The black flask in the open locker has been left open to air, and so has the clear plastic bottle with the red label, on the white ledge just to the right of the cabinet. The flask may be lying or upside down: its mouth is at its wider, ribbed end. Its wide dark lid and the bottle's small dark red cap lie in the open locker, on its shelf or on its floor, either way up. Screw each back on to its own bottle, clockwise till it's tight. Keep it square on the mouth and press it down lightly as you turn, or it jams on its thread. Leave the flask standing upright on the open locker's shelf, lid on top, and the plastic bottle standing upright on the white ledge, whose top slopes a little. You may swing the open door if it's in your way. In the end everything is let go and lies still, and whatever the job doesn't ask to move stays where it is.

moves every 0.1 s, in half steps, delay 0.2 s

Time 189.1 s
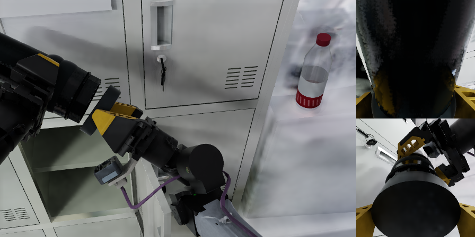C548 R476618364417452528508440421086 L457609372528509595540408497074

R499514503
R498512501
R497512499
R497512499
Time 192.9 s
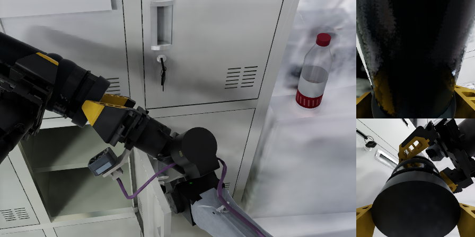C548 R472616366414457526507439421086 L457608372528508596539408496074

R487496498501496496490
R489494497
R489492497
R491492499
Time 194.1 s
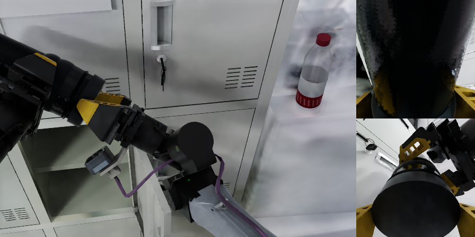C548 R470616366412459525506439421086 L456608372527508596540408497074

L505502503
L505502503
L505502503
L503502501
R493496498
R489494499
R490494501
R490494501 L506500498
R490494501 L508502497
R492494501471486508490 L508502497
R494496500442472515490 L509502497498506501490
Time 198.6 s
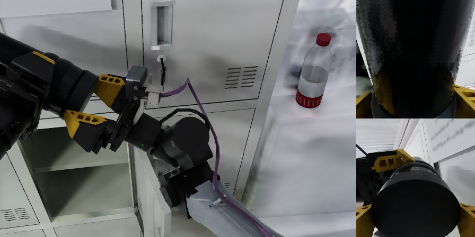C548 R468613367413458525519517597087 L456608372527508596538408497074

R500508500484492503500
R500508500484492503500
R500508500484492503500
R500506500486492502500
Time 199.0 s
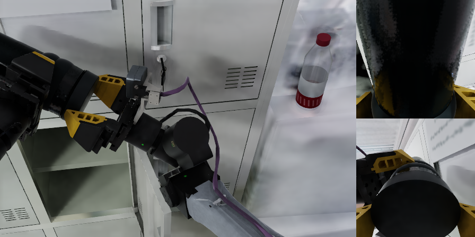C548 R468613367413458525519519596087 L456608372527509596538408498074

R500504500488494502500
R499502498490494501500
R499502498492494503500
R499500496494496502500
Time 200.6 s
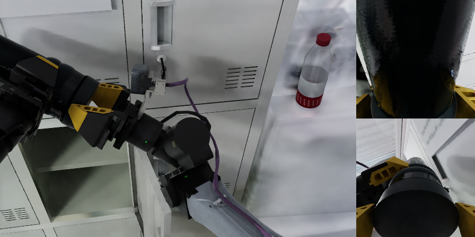C548 R469614367413458526503548587089 L456611372527512596543410500074

R498502488432458518500 L496484501505496490490
R498502488463474508500 L494484502505496490490
R499502490488488502500 L492484503504494488490
R499502490509498495500 L491486503503494491490
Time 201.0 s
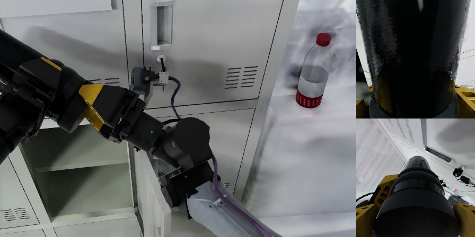C548 R469614368414458528474584548086 L457611372529512595544410498073

R499502490521504493500 L491488503503494491490
R499502490527506491500 L491488503503494491490
R499502490528508491500 L489488504504494492490
R499502490528508491500 L488488502502494493490
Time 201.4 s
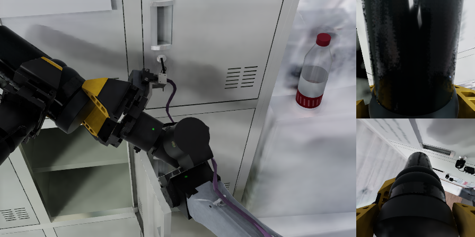C548 R469614368414458528468588534085 L457610372529511595543410497073

R499502490528508491500 L490488501502494493490
R499502490528508491500 L490488501502494493490
R499502490528508491500 L490488501502494493490
R497502491528508491500 L490488501502494493490
R497502491528506491500 L490490501502494493490
R497502491528506491514 L490490501503494495490
R497502491528506491508 L490490501503494495490
R498502494527508491500 L492490501
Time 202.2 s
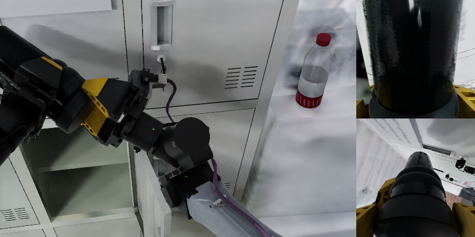C548 R469614368413458527468588535087 L458610372530511595542409498073

R501502504523512492500 L492492501503496503490
R502504506519512494500 L490494501504496505490
R502504506517512494500 L492494501504496505490
R502504506513510496500 L492494501504496505490
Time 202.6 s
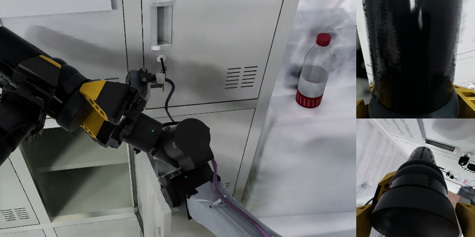C548 R469614366412458524469587539093 L458610372530510595538408498073

R501506508509508497500 L492494501504496505490
R501506508505506496500 L492494501
R500504506 L492494501
R501504510 L496496499
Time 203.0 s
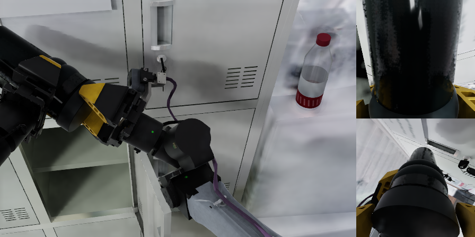C548 R469614366412458523472584545093 L457610372529510595539408498073

R502504512494504502500
R502504512492504503500
R501504510492504503500
R502504512492504503500
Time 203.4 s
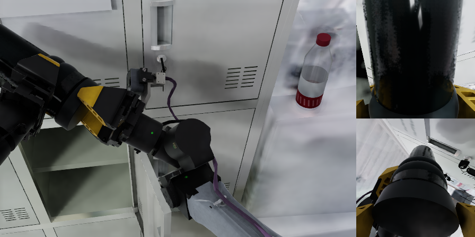C548 R469614365412458522473583548093 L457609372528509596540408497073

R501502510492504503500
R501504510494502502500
R501504510494502500500
R501504508494502500500
R501504508494502500500
R500502506
R503502508
R502502506
R502502506
R500502506
R501500504
R501500504
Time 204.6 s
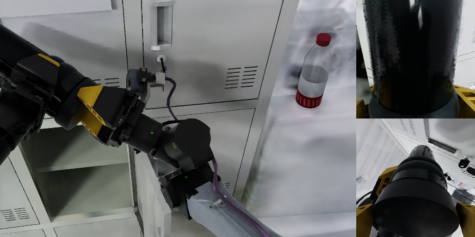C548 R468614365412458522472584547093 L457609372528509596540408497073

R501500504
R501500504
R501500504
R501500504
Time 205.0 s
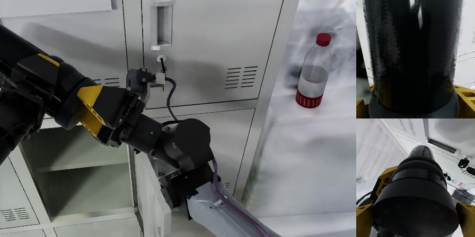C548 R468614365412459523472584547093 L457609372527509596540408497073

R501500504
R501500504
hold
R501500502492506503500
R500500500486512502500
R501502497480518502500
R501504497479520501500 L501504497
R502506499479522501500 L502508499
R501506502480522498500 L500508500
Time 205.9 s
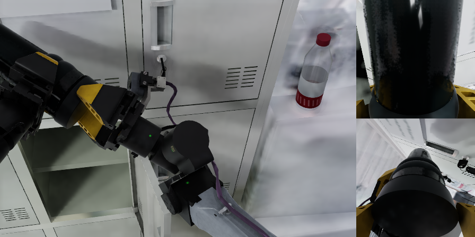C548 R469613365414459531473587541093 L457608372527508596540408497073

R499506503489516497500 L500508500
R499502503497510497500 L500508500
L500506500
R499492496 L500506500
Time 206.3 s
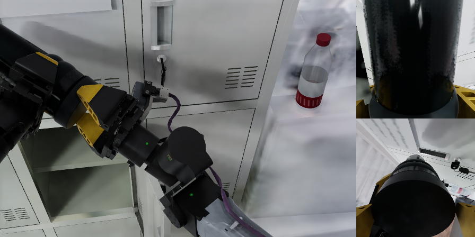C548 R469614364418462543476591533093 L457608372527509596540408497073

R499490496 L500504500
R499490496 L500504500
R498490494 L500504500
R500490494 L502504499
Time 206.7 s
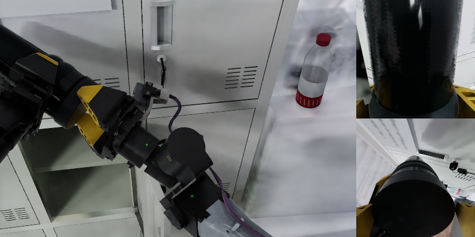C548 R469615364418463544477591534093 L456609372527509596540408497073

R500490494 L502504499
R501490496 L500504500
R500490494 L502504499
R500492494 L502504499
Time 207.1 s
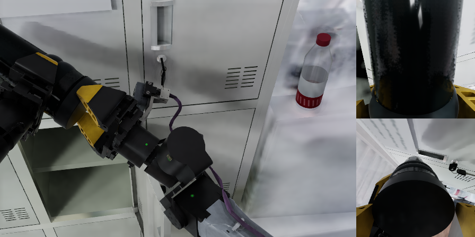C548 R469615364418463545478591534093 L456609372527509596540408497073

R500492494 L502504499
R501494496 L502504499
R501494496 L502504499
R501494496 L502504499
R501494496 L503504501
R499494496 L502504499
R498494494 L502504499
R500494494 L503504501
R501494496 L503506501
R501496497 L503506501
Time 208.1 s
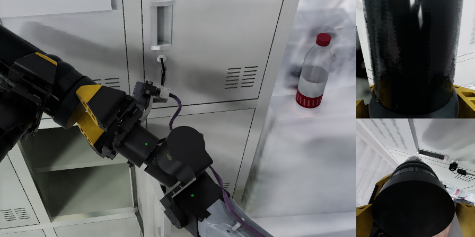C548 R469614364418463544478591535093 L456608372527509596540408497073

L501506502
L501506502
L503506503
L501506502
L501506502
R496494499 L501506502
R489492499 L501504502
R491490499 L501504502
R494492500 L501506502
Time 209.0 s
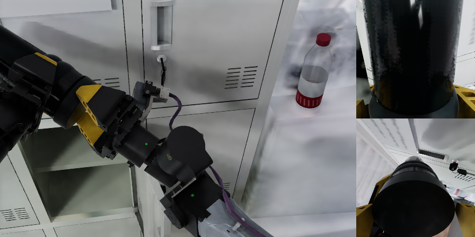C548 R469614364418463544478591535093 L456608372527508596540408497073

R501492502501502502460 L501504502
R503494501501502502460 L501504502
R501496502501502502460 L501504502
R501496502501502502460 L501504502
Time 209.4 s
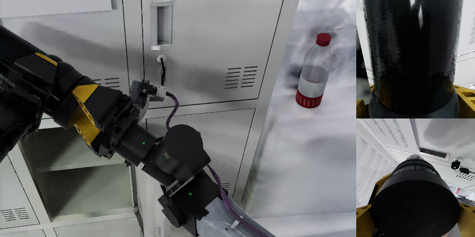C548 R468614364417463543477591534088 L456608372527508596539408497073

R501496502501502502460 L501504502
R501496502493500504490 L501504502
R501496502488496508490 L501504502
R501496502482494510490 L501504502
R501496502475492514490
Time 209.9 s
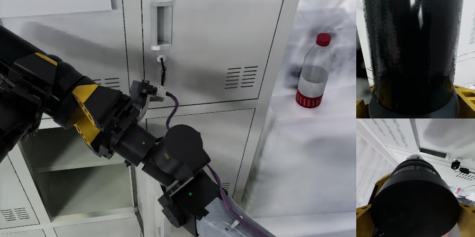C548 R468614364418463543477591534088 L456608372527508596539408497073

R501496502472488516490
R503496501465486520490
R504494501466486520490
R504494501468488519490 L504498501
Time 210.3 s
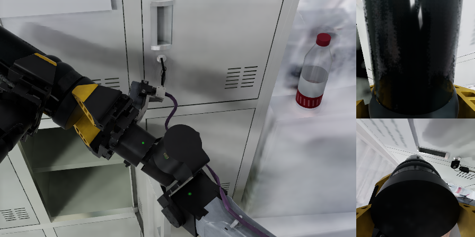C548 R467614364417464543476592532088 L456609372526509596540408498073

R503494503470488518490 L508496497
R503496503472490516490 L507494496502506499490
R503494501472490518490 L507494496502506499490
R504494501472490518490 L507494496502506499490
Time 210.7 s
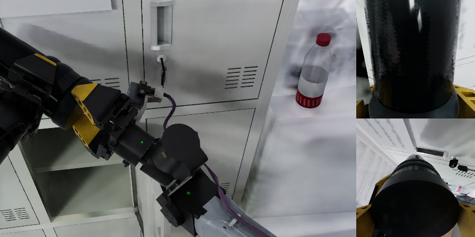C548 R467615364417464543476592530088 L455610373525510596540408499073

R503494501472490516490 L507494496502506499490
R505494503473490515490 L507494496502506499490
R505494503473490515490 L507494496502506499490
R505494503473490515490 L507492496502506499490
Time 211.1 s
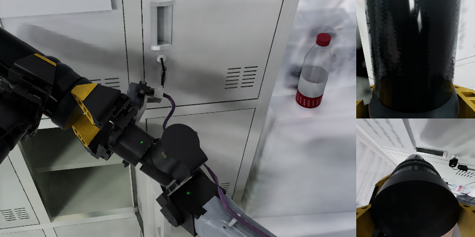C548 R467615364417465543475593529088 L455610373525510596540408500073

R504494501475490514490 L507492496
R504494501475490514490 L507492496
R504494501477492514490 L507492496
R504492501478492516490 L507492496
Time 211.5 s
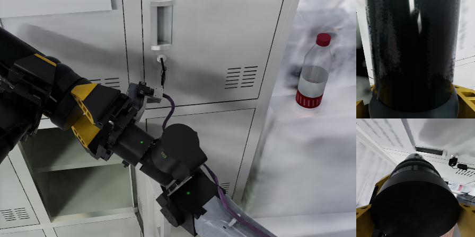C548 R467615364417465543475593527088 L455610373525511596540408500073

R504492501480492515490 L507492496
R505492503481494513490 L507492496
R505492503481494513490 L507492496
R504492501483494512490 L507492496
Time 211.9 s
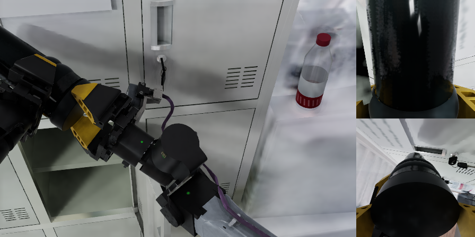C548 R466615364417465543474593525088 L455610373525511596540409500073

R504492501485494511490 L507492496
R504492501487496511490 L507492496
R502492499489496510490 L507492496
R502492499489496510490 L505492496
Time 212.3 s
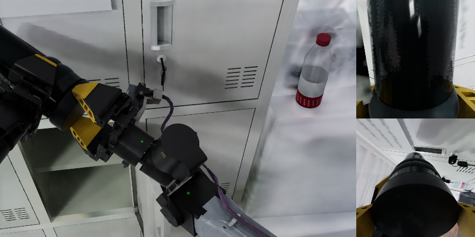C548 R467615364417465543472593522088 L455610373525511596541409500073

R508494499499502504490 L505492496
R512496498508506499490 L507492496
R515498495508506499490 L507492496
R518502492508504499490 L505494496
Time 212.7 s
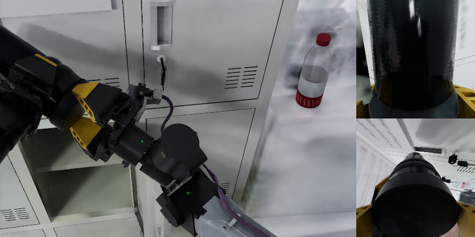C548 R467615364417465543472593522088 L455610373525511596541409499073

R520506489506504498490 L503496497
R516506492506502498490 L499496498
R515506493506502500490 L496496499
R511506496506502500490 L492496501501494497490
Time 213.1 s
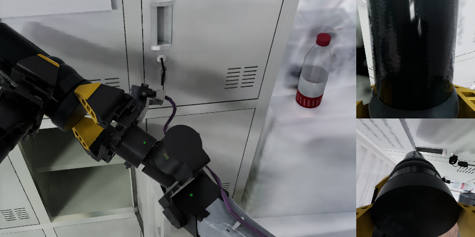C548 R468615363417465544473593523088 L457610372528510595541409497073

R509506497506502500490 L490496501501494497490
R509506497506502500490 L491496503501494497490
R509506497506502500490 L491496503501494497490
R508506497506502500490 L491498503499494498490
R506506498 L488496502501494497490
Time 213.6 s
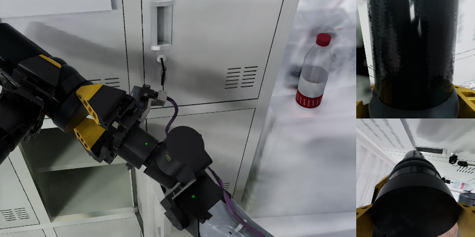C548 R469615363417465544473593523088 L458610372530510595541409497073

R502504499 L484496503501492497490
R502502499506500498490 L484494503501492496490
L484494503501492496490
L484494503501492496490
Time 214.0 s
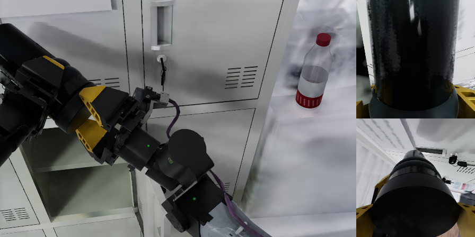C548 R469615363418464544472593523088 L459610372531510595542409496073

L482494504501492496490
L482494504501492496490
L484494503501492496490
L485494501501492496490
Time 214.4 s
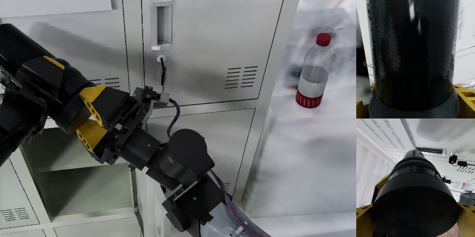C548 R469615363417464544472593523088 L459610372531510595542409496073

L485494501501492496522
L484494501501492496522
R499502498506502498490 L485494501501492496519
R492500488516500491490 L492518507494492506500
R485506486518500485490 L497534516489494510500
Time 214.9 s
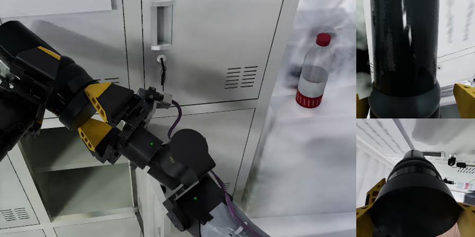C548 R471615365419463547468593518088 L458606370531505595536407492093

R485508488518500485490 L499540517487494513500
R486508490516500486490 L496540499487494513500
R489508491515500487490 L492538484487496513500
R489506493511500490490 L488532470489496510500
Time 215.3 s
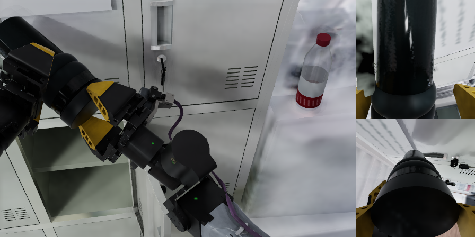C548 R471614364420462547468593520088 L457604370531503595535407492093

R492506496510500491490 L489528472490498509500
R495504497506500494490 L487526473492498509500
R496502499 L489530478490498509500
L493532479489498510500
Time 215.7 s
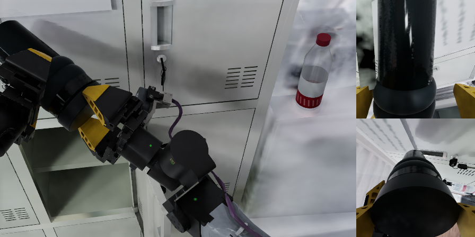C548 R470615363419463545472593524088 L456605367529504596536407493093

L493534479489498510500
L493532479490498509500
L491528480490498508500
L492528482492498507500
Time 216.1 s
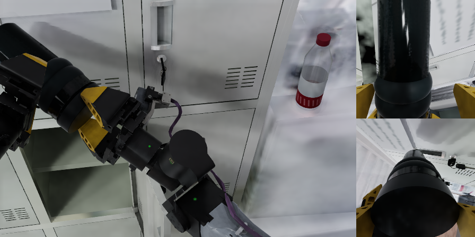C548 R470616363418464545473593526088 L455605364529505596537407494093

R502496499 L494530487490498509500
R502496499 L496530493490498509500
R502496499 L497532497490498509500
R502496499 L497530497492500509500
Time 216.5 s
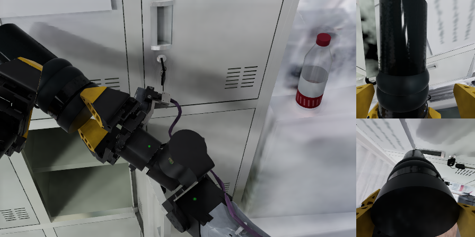C548 R470616363418464545474593525088 L454604362529505596536407494093

R502496499 L499528496492500509500
R502496499 L499528496492500509500
R502496499 L499528498492500507500
R502496499 L502524499494500506500
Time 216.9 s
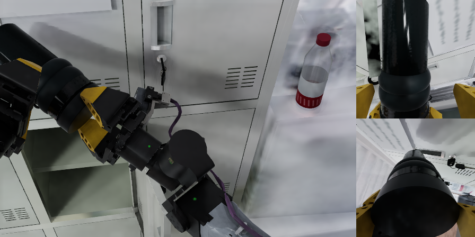C548 R470616363418464545474593525088 L454605362528506596537407495093

R502496499 L503520501495500504500
R502496499 L503516501
L501512504
L501504502
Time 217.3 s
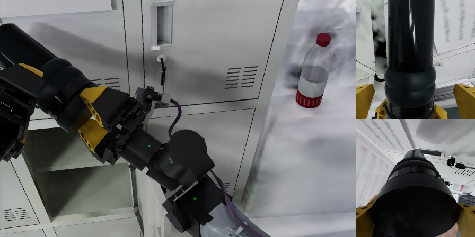C548 R470616363418464545473593525088 L453607361528509596539408497093

hold
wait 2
L497506492503502508500
L496516482507504515500
L496524474509504520500
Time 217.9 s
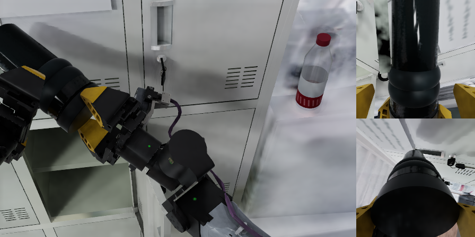C548 R470616363418464545473593525088 L454608361528510595540408498093

L494522470513506525500
R509496497500500500490 L490522470517506532500
R516498492499500498490 L487528466520508542500
R529502486497498492490 L489532466524512547500
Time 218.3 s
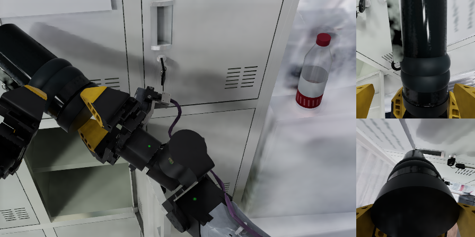C548 R470616363418464545473593525088 L453614357530511595547412495093

R542506482496498489490 L490530470526514548500
R548516480492496482490 L492528477528514548500
R547524476486494475490 L501526483529518549500
R539536479482492470490 L507526489529522549500
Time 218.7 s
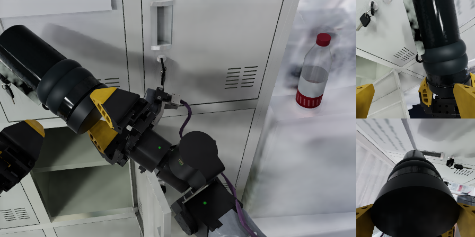C548 R475615362418466546476594525088 L449622351533510594564424485093

R532546481479490467490 L510524492529526549500
R519558487474488465490 L511520496530528547500
R512564492473488463490 L520518496530534547500
R508564493475488462490 L525518498532538546500
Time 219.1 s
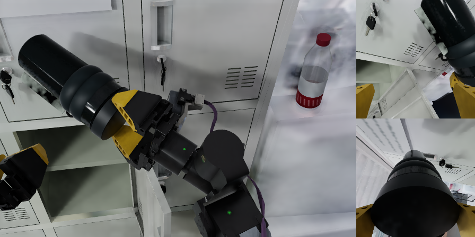C548 R484616360416477548486597521088 L447630350535510593579444476093

R506564494477488461490 L529514499532540546500
R505564496477490461490 L532512502534544546500
R503568501474490460490 L537510503536546545500
R501574504472490461490 L536510507538546544500
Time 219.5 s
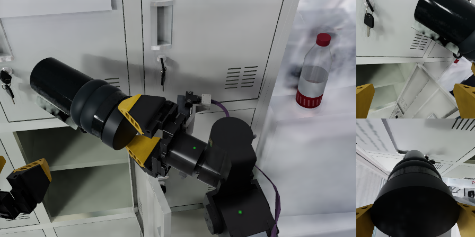C548 R487620359412495548501599512088 L445638352540513591587465466093

R502574506472490461490 L538510506538546546500
R499574504474490460490 L535508511538546546500
R497570503475490462490 L533512517539544548500
R492568503475492462490 L530516520538542546500
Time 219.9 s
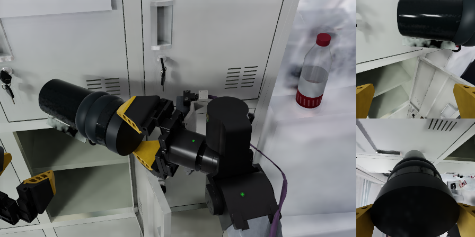C548 R488627361413515546518598502088 L446644355550514586587487452093

R491568505475494462490 L530518520538542546500
R488566508477494461490 L525514519538540546500
R487566513477496461490 L523514518541538548500
R486564515477498461490 L520518516541538548500
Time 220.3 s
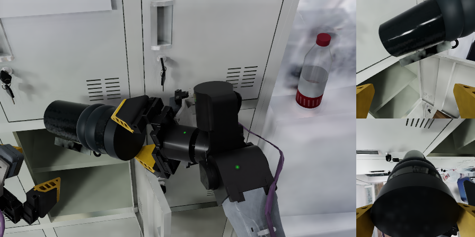C548 R486633363415533541534594493088 L448651359558518579579511439093

R485564513477498461490 L518522515541536548500
R489562512479498461490 L515522514538534546500
R492554509480498465490 L512520511537532542500
R496548506484498470490 L513512506532528534500
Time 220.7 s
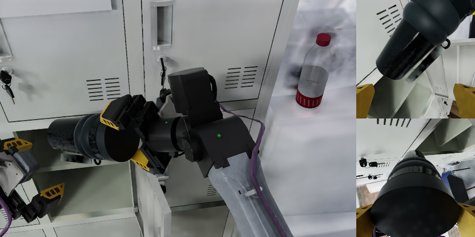C548 R482641368422552535549585484088 L449657363564523573565535433093

R500544500486498475490 L509510503528526529500
R501538496487498479490 L511508501525522523500
R501532496487498481490 L509510501522520522500
R499530496488496483490 L508510499520520521500
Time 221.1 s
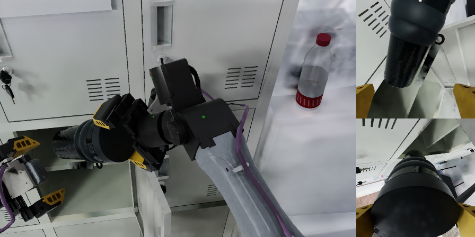C548 R480645370429562532559578479088 L450661365566527570551552432093

R500528494487496485490 L508510499516518518500
R500530494487496485490 L508504497512516511500
R499532492486496484490 L508502497508514506500
R499530492487496485490 L507500496504512501500
